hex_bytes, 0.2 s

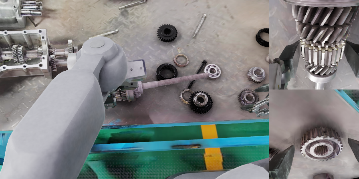R 353 698 292, -31 91 28, -67 0 -74, 78. L -75 681 305, -5 96 26, 16 26 -95, 56. Camera 710, 0 91 42, 100 0 0

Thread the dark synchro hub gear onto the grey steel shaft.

7FF7FB7FB8008008001A7800800800800800800D20
